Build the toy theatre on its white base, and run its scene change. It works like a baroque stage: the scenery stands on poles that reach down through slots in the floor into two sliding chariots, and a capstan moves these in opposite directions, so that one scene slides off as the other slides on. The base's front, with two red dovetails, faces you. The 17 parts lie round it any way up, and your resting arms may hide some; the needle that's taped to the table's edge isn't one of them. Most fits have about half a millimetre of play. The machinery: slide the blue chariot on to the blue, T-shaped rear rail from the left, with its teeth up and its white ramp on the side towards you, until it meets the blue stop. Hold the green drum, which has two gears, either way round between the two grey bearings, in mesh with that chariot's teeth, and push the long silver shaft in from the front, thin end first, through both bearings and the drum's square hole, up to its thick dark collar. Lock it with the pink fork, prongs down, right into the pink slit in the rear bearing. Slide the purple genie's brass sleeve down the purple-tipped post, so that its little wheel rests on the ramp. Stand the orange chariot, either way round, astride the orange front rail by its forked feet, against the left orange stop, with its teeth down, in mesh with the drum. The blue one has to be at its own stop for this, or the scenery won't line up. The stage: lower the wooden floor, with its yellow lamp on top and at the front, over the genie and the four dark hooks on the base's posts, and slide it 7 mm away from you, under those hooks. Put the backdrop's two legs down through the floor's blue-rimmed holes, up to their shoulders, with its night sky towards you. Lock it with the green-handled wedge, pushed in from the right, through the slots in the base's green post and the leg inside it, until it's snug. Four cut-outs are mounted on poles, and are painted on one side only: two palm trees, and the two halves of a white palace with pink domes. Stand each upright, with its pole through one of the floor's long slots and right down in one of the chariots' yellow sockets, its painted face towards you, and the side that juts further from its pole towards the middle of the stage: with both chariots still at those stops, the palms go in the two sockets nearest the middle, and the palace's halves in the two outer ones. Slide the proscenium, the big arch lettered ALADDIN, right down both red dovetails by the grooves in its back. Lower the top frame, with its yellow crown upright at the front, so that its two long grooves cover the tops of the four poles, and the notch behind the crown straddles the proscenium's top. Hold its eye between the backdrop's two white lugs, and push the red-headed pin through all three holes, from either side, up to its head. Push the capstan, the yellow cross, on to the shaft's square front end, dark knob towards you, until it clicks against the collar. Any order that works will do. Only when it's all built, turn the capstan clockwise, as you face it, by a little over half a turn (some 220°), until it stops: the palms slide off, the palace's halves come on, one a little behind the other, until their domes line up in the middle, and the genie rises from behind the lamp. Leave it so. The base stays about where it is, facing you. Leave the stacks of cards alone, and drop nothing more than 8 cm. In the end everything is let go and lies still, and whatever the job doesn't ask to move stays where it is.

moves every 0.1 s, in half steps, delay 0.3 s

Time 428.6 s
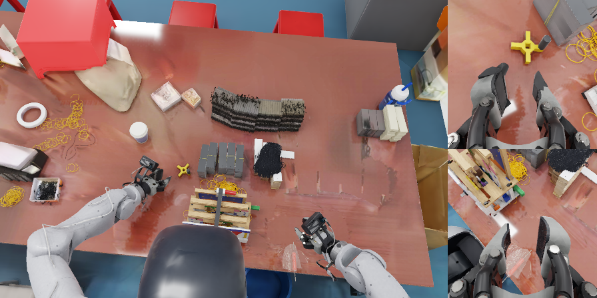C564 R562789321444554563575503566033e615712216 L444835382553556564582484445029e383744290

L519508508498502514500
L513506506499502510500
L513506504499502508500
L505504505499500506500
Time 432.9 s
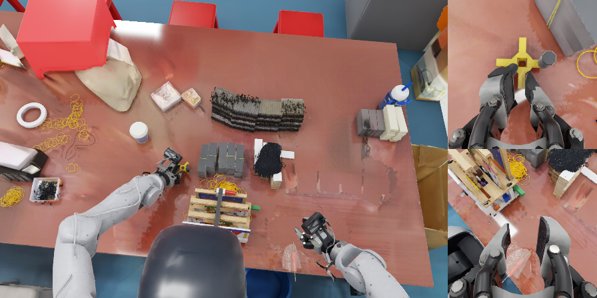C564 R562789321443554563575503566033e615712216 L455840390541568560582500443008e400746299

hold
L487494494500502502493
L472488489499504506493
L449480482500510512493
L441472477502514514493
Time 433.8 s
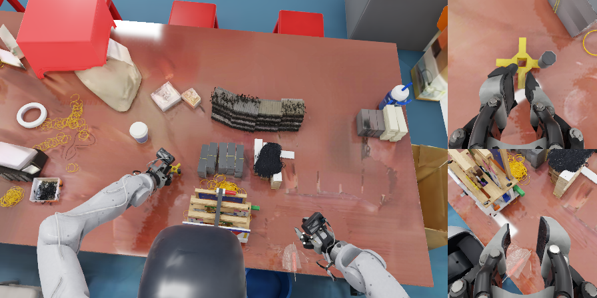C564 R562789321443554563575503566033e615712216 L447836387540571558578506438008e390740297

L452476468502520518493
L453474460503524522493e454470470
L464480470502516516493e464480474
L470478470504518516493
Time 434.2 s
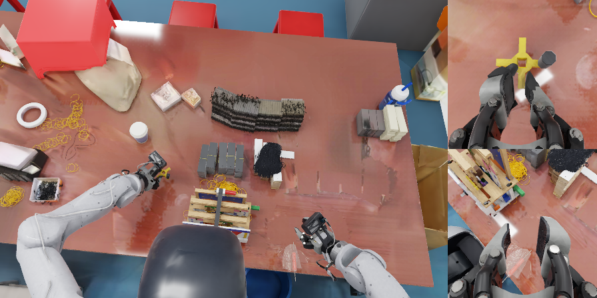C564 R562789321443554563575503566033e615712216 L435830380538576553567516428008e380731294

L464476458507526521493
L456474451507528525493
L460476451507528525493
L471478449509530523493
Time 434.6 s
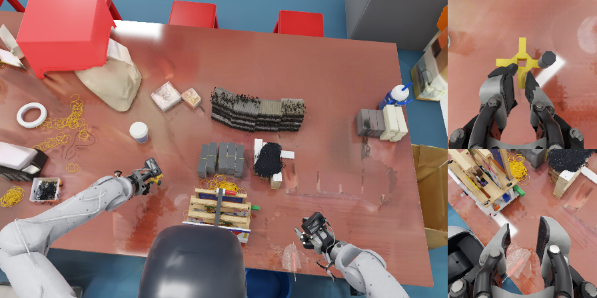C564 R562789321443554563575503566034e615712216 L429827374536579549555525420008e374727290

L475480449509530521493
L483484448511530521493
L486484449513530521493
L495488446515530520493
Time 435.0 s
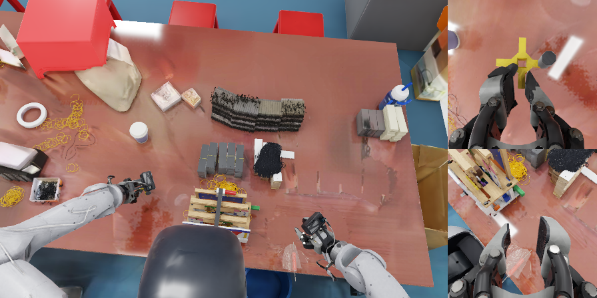C564 R562789321443554563575503566034e615712216 L420822363530583547529539413008e366719282

L499490448514530518493
L509494444516530516493e479500458
L511494446518530516493e481504458
L523500443518530514493
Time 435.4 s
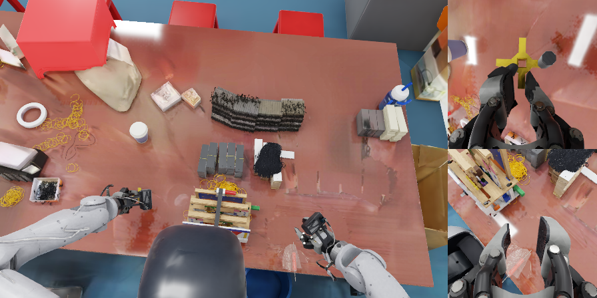C564 R562789321443554563575503566034e615712216 L418819353528583549503550414008e361716274

L529502444518530512493
L537508439519530510493
L541510438521530507493
L549514439519528506493
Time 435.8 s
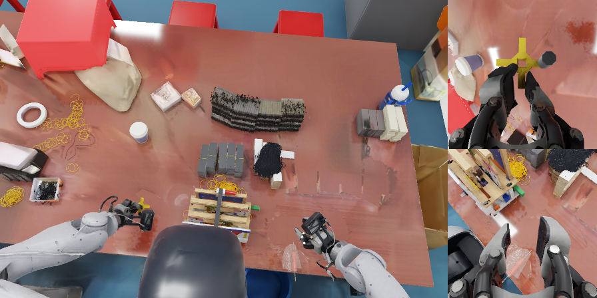C564 R562789321443554563575503566034e615712216 L421817343530578554478561424008e358716267

L553516443519526506493
L539514459512518502493
L541516461512516500493
L552516461518520500493
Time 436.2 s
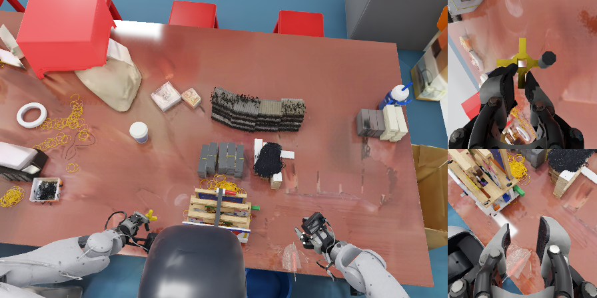C564 R562789321443554563575503566034e615712216 L430818333537571560460571441008e357718266

L553520455512520500493
L551520459512516500493
L558518464516518498493e521544522
L565524456516520496493e525552521
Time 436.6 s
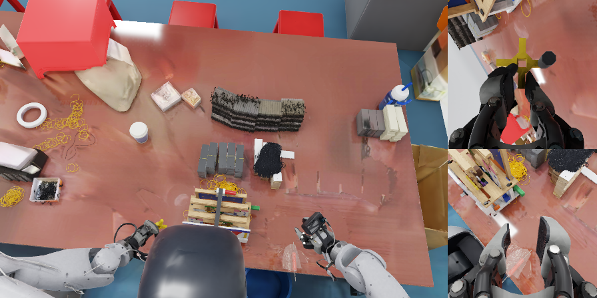C564 R562789321443554563575503566034e615712216 L438819326544564563454576455008e359721269

L535518473510510499493
L539518475508510499493
L553518475514512496493
L568522463515516494493
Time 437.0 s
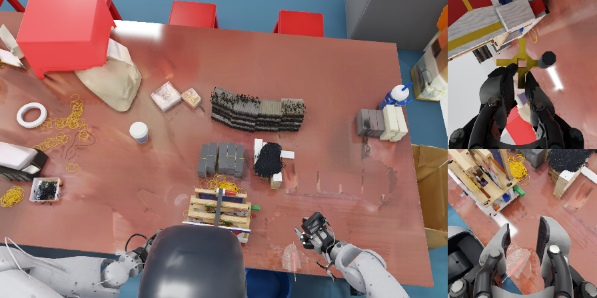C564 R562789321443554563575503566034e615712216 L450822319553556564450581470008e363730274

L543518472508512497493
L543518476508510497493
L556518477512510497493
L571524469513512494493
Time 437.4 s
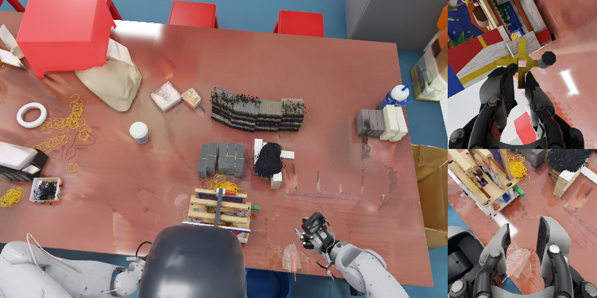C564 R562789321443554563575503566034e615712216 L460825314560548564450585482008e369738279

L546516480508508497493
L544518482506508497493e528538498
L553518485510508497493e534544498
L556520483507508495493
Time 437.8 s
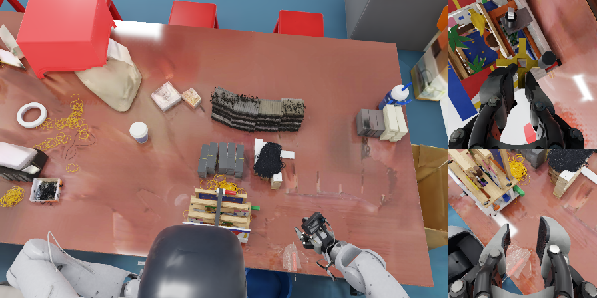C564 R562789321443554563575503566034e615712216 L471828310565542563452587493008e376746282

L547518486505506495493
L525510493
L522508495504502499493
L522510501
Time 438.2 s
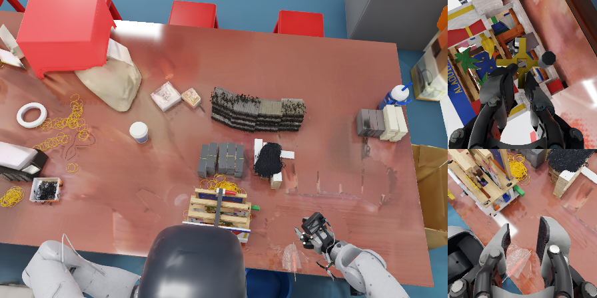C564 R562789321443554563575503566034e615712216 L481831307570537562454589500008e382753282

L524510499502502498493
L518508500502502498493
L514508500
L516506500502502500493
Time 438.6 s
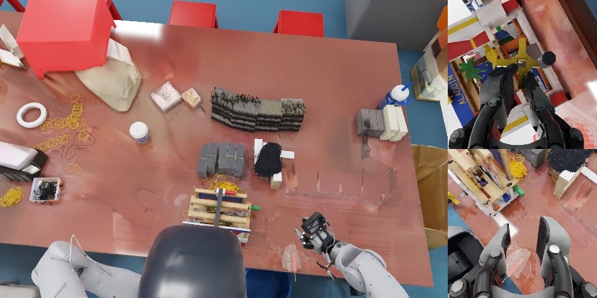C564 R562789321443554563575503566034e615712216 L485833306571534562455589502008e387756282

L512506498
L510506503
L507506507502502500493
L505504507
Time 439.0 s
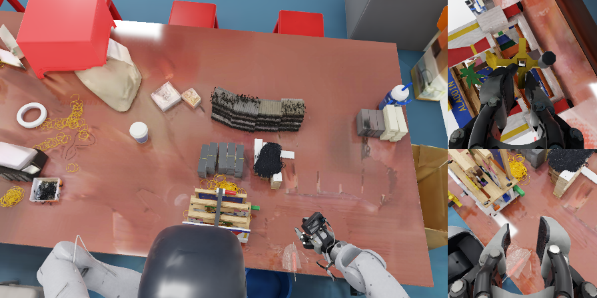C564 R562789321443554563575503566034e615712216 L488834307572533561455589504008e389758283

L502502504
hold
hold
hold
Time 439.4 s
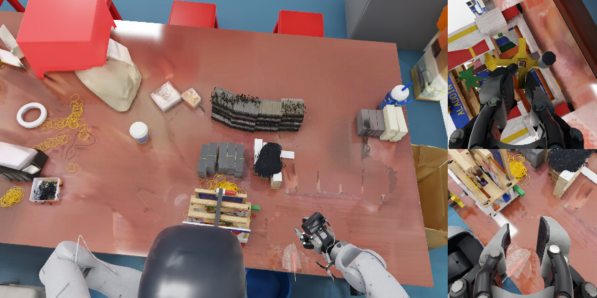C564 R562789321443554563575503566034e615712216 L489835307572533561455589505008e390758283

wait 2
L501500506
L501500510498502498493
L502500514
L500500512
L499500506
hold
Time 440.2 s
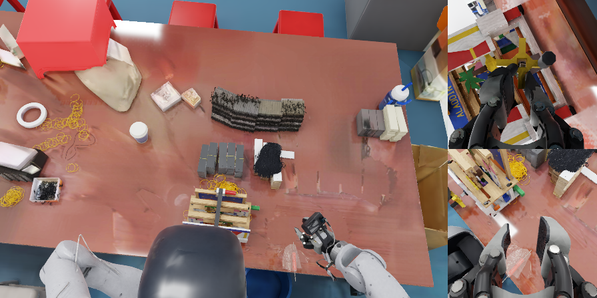C564 R562789321443554563575503566034e615712216 L490835308573532560456590505008e390758283

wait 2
L498502502
L499502504
L499500506
L501500508
L501500508
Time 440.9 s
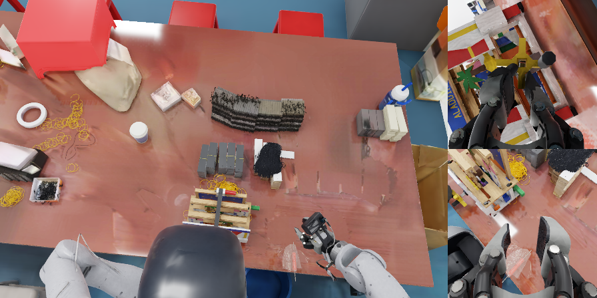C564 R562789321443554563575503566034e615712216 L490835310573533560456590504008e390758284

L499500506
L499498506
L499500506
L499500508
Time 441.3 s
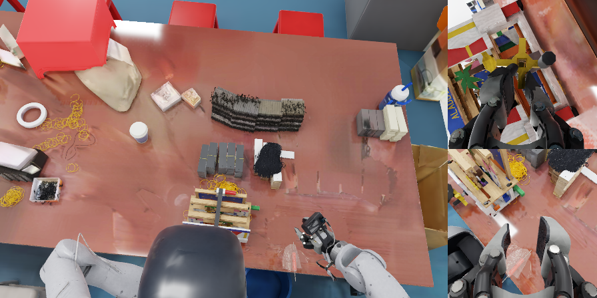C564 R562789321443554563575503566034e615712216 L490835311573533560456590504008e390758284

L499500508
L499500506
hold
hold
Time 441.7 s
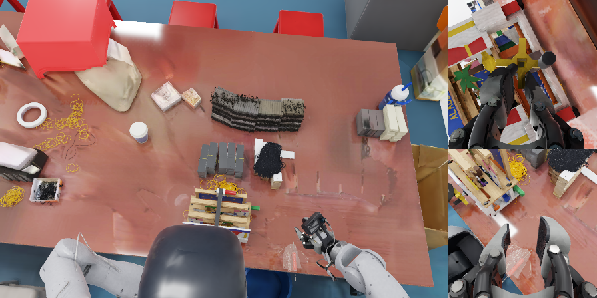C564 R562789321443554563575503566034e615712216 L490835312573533560456590504008e390757284

hold
L499500506
L499500508502498502493
L497498510
L498498512
L496498517502496500493
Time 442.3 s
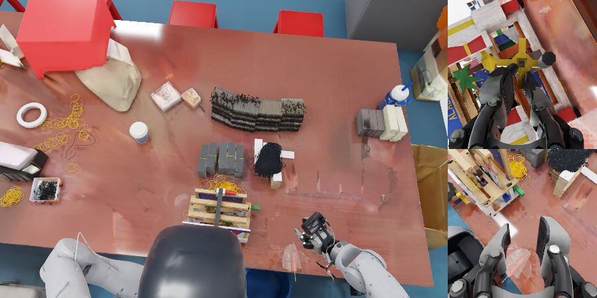C564 R562789321443554563575503566034e615712216 L490835313573533560456590504008e391757284

L496498519
L496498517
L496500517
L496500517
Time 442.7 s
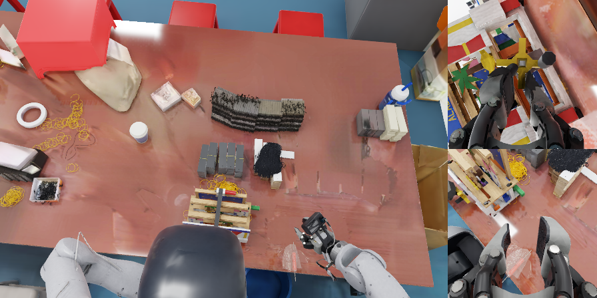C564 R562789321443554563575503566034e615712216 L490835314573533560456590505008e391757285

L496498515
L496498515
L496498515
L496498515
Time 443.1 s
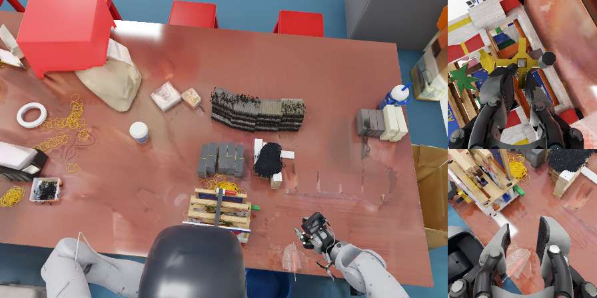C564 R562789321443554563575503566034e615712216 L490835314573532560456590504008e391757285

L496498515
L496498515
L496498515
L496498515
L496498515
L496498515
L496498515
L496498515
L497500506
L500502498500500500493
L500500500500500500514
L500500500500502500514
L500500500500500500511
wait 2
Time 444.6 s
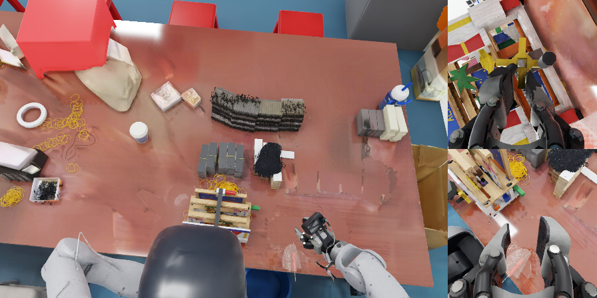C564 R562789321443554563575503566034e615712216 L491835314573532560457590504014e391757285

L499504496
L499504496
L495500493
L493498491
L481492478
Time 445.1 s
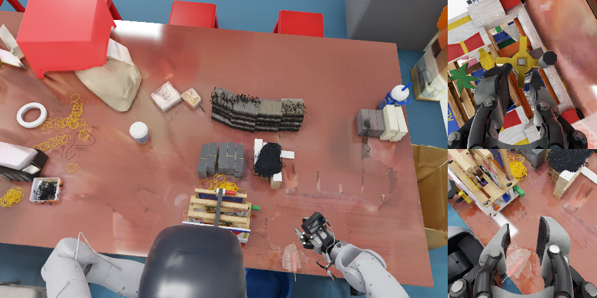C564 R562789321443554563575503566034e615712216 L490835315573532561457590505021e391757285

L472488471
L469492466496506502514
L474494467494510503514
L487502475493518505509
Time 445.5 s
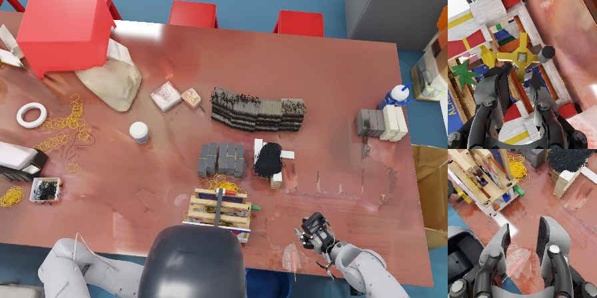C564 R562789321443554563575503566034e615712216 L488834313573532561457590504021e389756284

L499512480489524505500
L507518491487526508500
L507520495489526507500
L504514501493518505500
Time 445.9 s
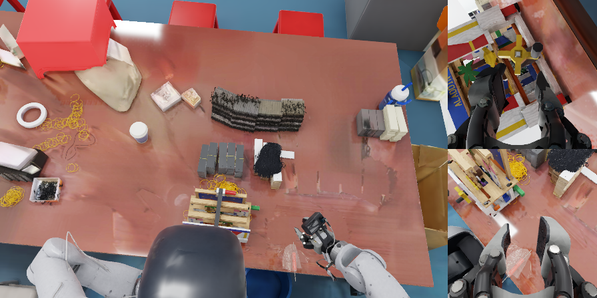C564 R562789321443554563575503566034e615712216 L484834307577537552455589504034e384752284

L504514499495514505500
L505514495494512503500
L506512497494512503500
L505512495494512503500
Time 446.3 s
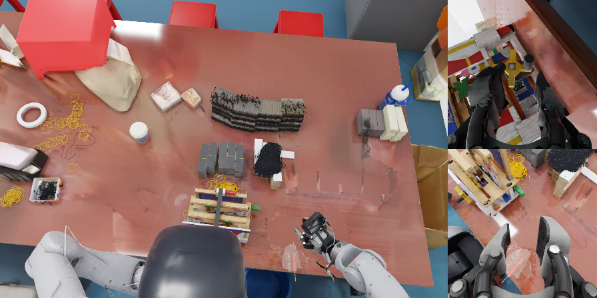C564 R562789321443554563575503566034e615712216 L485838306582544536452587505034e384748288

L504508499496508502500
L502508498496508502500
L503510496496508502500
L502508498
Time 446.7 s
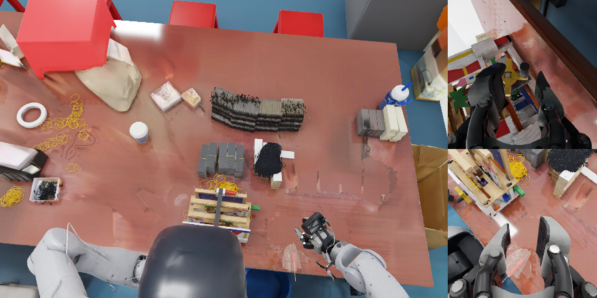C564 R562789321443554563575503566034e615712216 L487840305584546529451587505034e386747289

hold
hold
hold
L510506501
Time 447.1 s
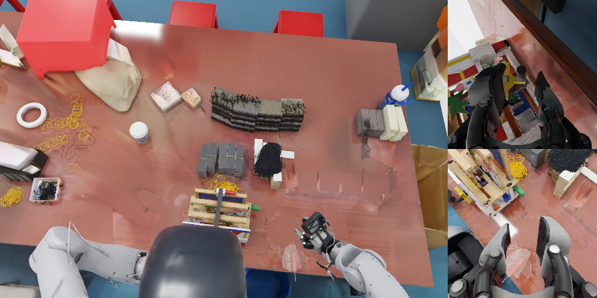C564 R562789321443554563575503566034e615712216 L487841305584548524449586505034e387747291

L517510504
L521510503
L516510502
L512510502
L506506501
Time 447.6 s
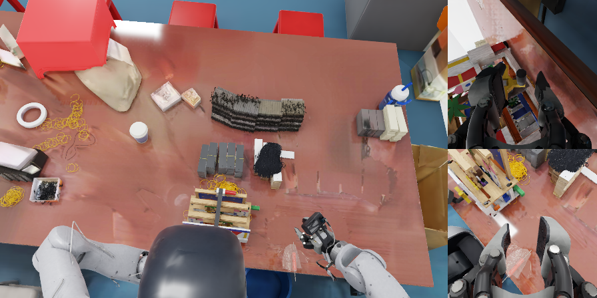C564 R562789321443554563575503566034e615712216 L489842305584548524449586505034e388748291

L508506499
L510506501
L512508500
L508506501
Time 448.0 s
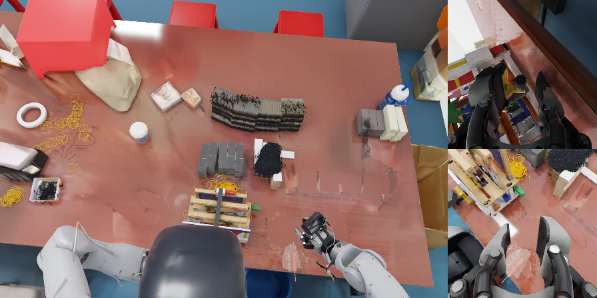C564 R562789321443554563575503566034e615712216 L491844306584548524449586505034e391749291

L504504499
L500502498500500500494
L500502498500500500494
L500502498500500500488
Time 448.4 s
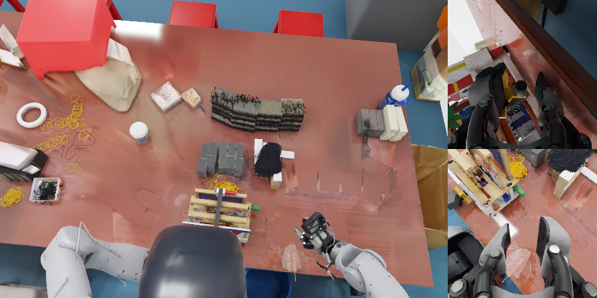C564 R562789321443554563575503566034e615712216 L493845307584548524450586505034e392751292

L500500498500500500488
L502500498500502500488
L502500498500502500489
L502500500500500500491
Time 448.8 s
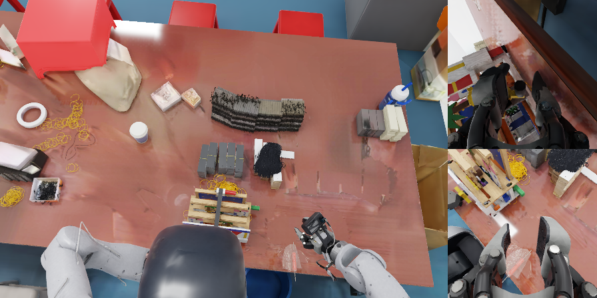C564 R562789321443554563575503566034e615712216 L493845307584548524449586505026e393751292

L500500500500500500492
L500500500500500500495
L500500500500500500495
L500500500500500500504
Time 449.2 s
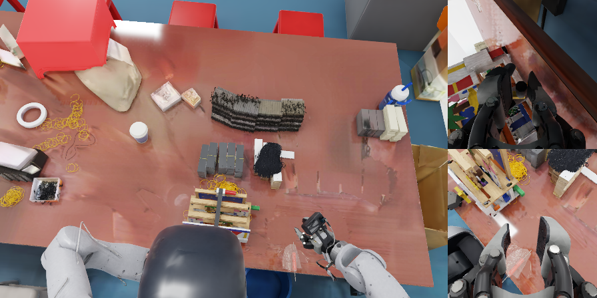C564 R562789321443554563575503566034e615712216 L493845306585548523450586505014e393751292

hold
hold
hold
L494496501
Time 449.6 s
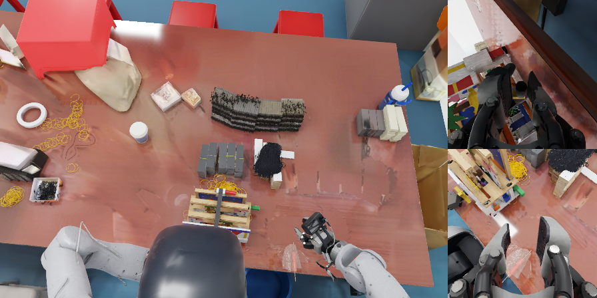C564 R562789321443554563575503566034e615712216 L493845306585548523450586505014e392751292

L486490502
L484486502
L486484502
L490482501
L492480501
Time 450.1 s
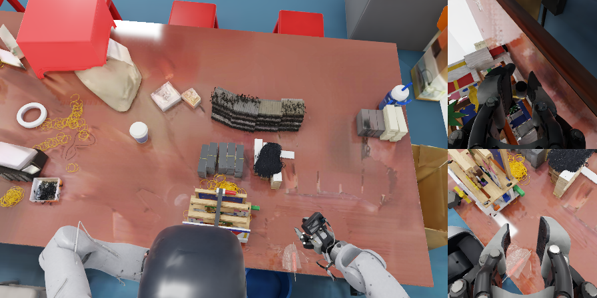C564 R562789321443554563575503566034e615712216 L492844306585548523450586505014e391750292

L494478501
L498478500
L502478500
L504478499
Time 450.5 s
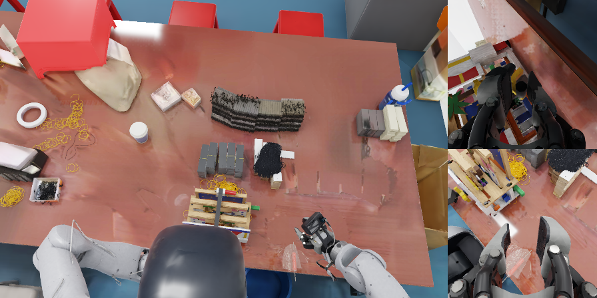C564 R562789321443554563575503566034e615712216 L490841307584548523450586505014e389747292

L508478499
L512478498
L516480498
L518480500
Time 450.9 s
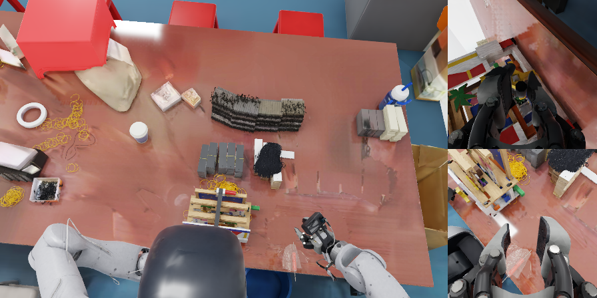C564 R562789321443554563575503566034e615712216 L490837307584548523449586505014e387745292

L522480499
L528478498
L532480498
L530486498
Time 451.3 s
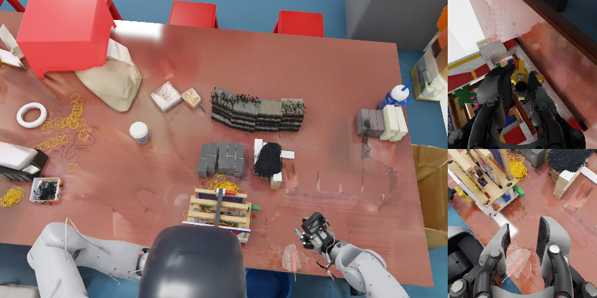C564 R562789321443554563575503566034e615712216 L491835306584549524448585505014e387744293

L524496499
L522500499
L520504499
L518508500
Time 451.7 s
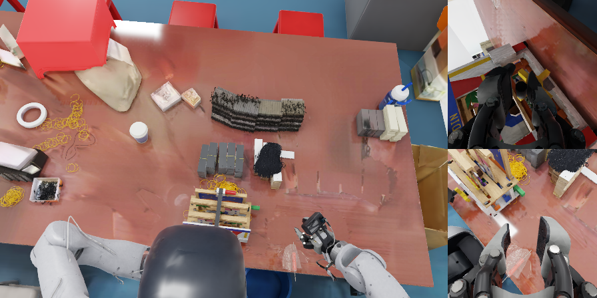C564 R562789321443554563575503566034e615712216 L496832306585548523450586505014e388744294

L516512500
L514512498
L508510499
L506510499
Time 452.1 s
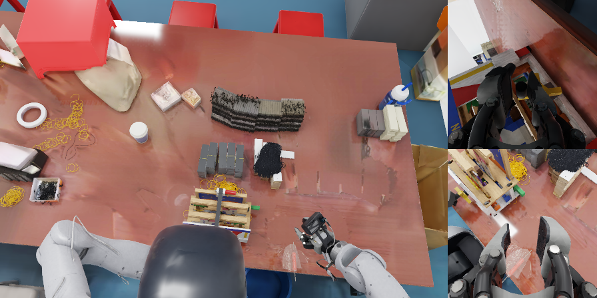C564 R562789321443554563575503566034e615712216 L500833305585548523450586506014e391746294

L504510499
L504510499
L504510499
L502512500
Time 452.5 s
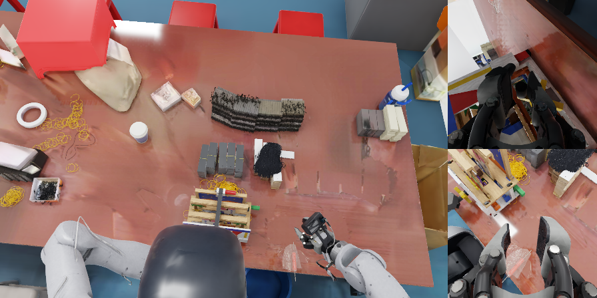C564 R562789321443554563575503566034e615712216 L502834305585548523450586506014e393747294

L502512500
L500508500
L498504500
L498504500
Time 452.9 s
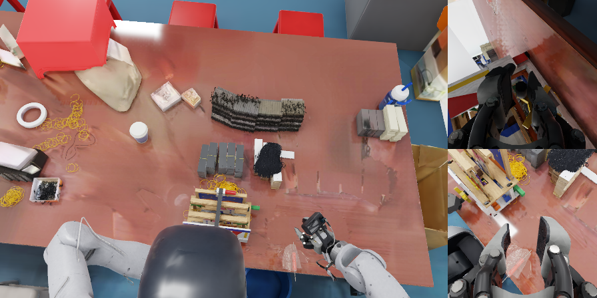C564 R562789321443554563575503566034e615712216 L503836305585548523450586506014e395749294

hold
L498502500
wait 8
L498502500500500500514
L498502500500500500513
L500502500500500500509
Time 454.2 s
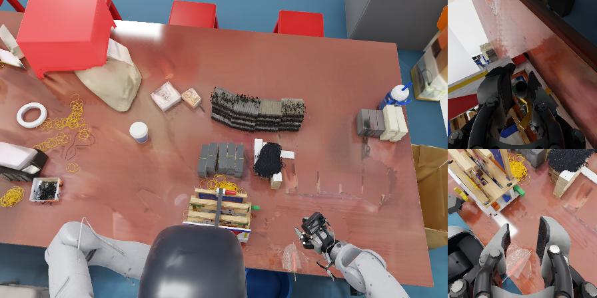C564 R562789321443554563575503566034e615712216 L503837305585548523450586506014e395749294

hold
hold
L502498498
L491492495
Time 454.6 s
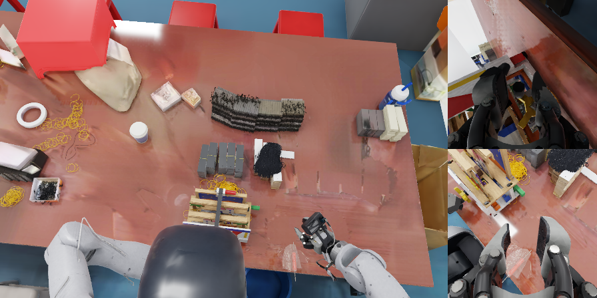C564 R562789321443554563575503566034e615712216 L503837306584548524449586505025e395749294

L481484490
L474472485
L471464479
L469460476
L468456472
L482470482
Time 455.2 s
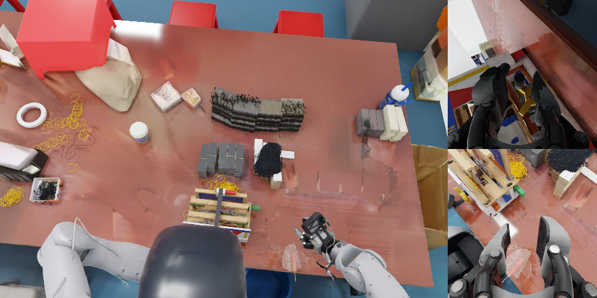C564 R562789321443554563575503566034e615712216 L499835304584548524449586505025e391747294

L495486495
L502496502
L504496499
L504496499
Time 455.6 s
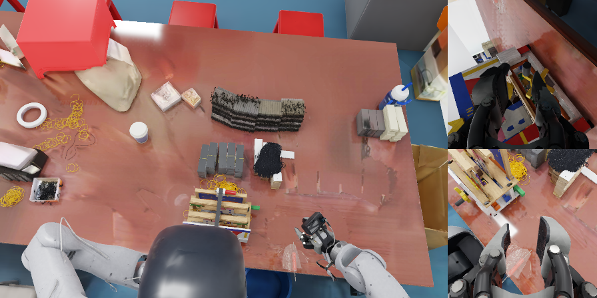C564 R562789321443554563575503566034e615712216 L493828299584548524449586505025e384742292

L504496499
L504496499
L504496499
L502496500
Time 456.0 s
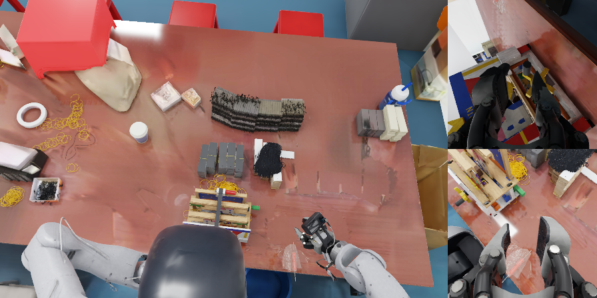C564 R562789321443554563575503566034e615712216 L493828300584548524449586505025e384742292

hold
hold
hold
hold
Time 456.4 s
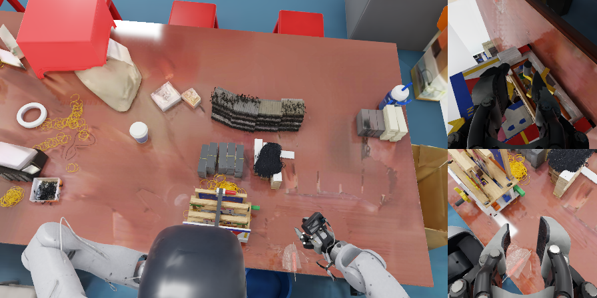C564 R562789321443554563575503566034e615712216 L493828300584548524449586505025e384741292

hold
hold
hold
hold
